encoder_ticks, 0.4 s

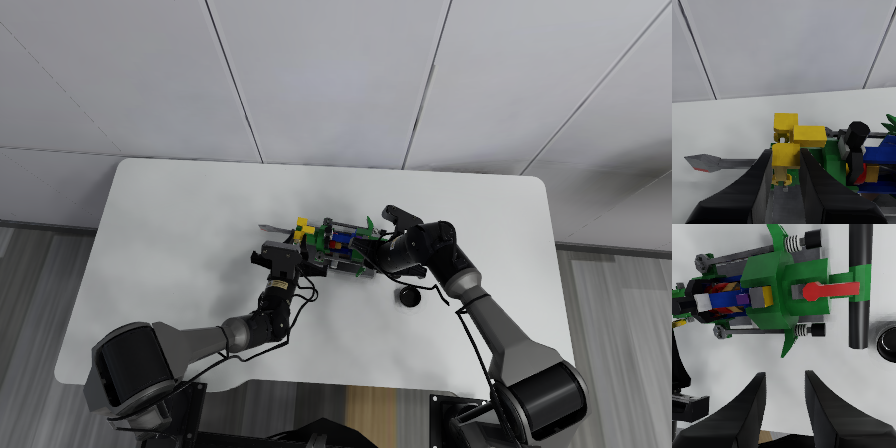R joints 26 94 -68 17 57 33, 295 -107 165, 8 33 -94, -25 -91 -34, 29. L joints -55 105 -42 -64 -49 30, 352 60 139, 91 -13 -40, -14 -99 0, 22. Camera 58 -45 958, 38 3 -92, 5 -100 -1
2345,3112,1269,2238,2700,2419,29,1418,3244,1575,1325,1489,2386,22

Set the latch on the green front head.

2345,3112,1269,2238,2700,2419,30,1418,3251,1559,1318,1494,2395,0
